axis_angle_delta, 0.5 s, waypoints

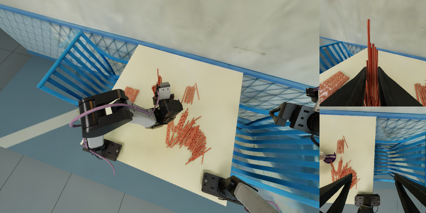R 275 -356 317, 46 -1 -89, 0 -100 1, 90. L 362 107 153, 88 46 -6, 46 -89 -1, 22. Camera 40 12 699, 36 11 -93, 29 -96 0

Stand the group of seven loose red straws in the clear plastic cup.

right position: 0.0 0.0 0.0
left position: 0.0 0.0 0.0; gripper: 3.7
